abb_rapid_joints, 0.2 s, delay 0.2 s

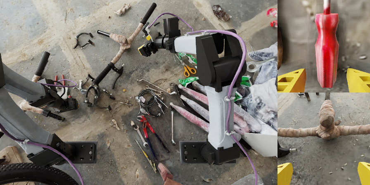R joints 14 147 93 6 -37 -27, 526 -31 149, 36 72 -60, 85 -52 -11, 78. L joints 27 135 38 7 0 14, 208 380 18, -1 1 -100, 24 -97 -1, 47. Camera 84 0 799, 26 0 -97, 0 -100 0
T_ROB_R: MoveAbsJ [14.5,146.9,92.8,5.5,-36.9,-26.5], vmax, fine, tool0;
T_ROB_R: g_MoveTo 78.4;
T_ROB_L: MoveAbsJ [27.1,134.9,37.9,7.1,-0.4,13.7], vmax, fine, tool0;
T_ROB_L: g_MoveTo 46.7;

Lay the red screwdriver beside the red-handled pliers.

T_ROB_R: g_MoveTo 78.8;
T_ROB_L: MoveAbsJ [27.2,110.5,36.0,-15.2,-0.3,13.8], vmax, fine, tool0;
